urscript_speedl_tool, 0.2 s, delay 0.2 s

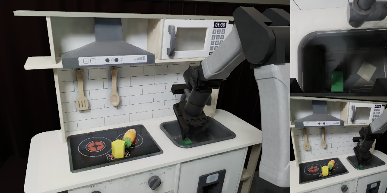R 170 406 659, -12 91 41, 95 -1 30, 44. Camera 412, 1 37 93, 100 -3 0

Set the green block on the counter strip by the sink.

speedl(in_tool([0.001, 0.001, 0.059, 0.00, 0.00, 0.00]), a=5)
rq_move(103)
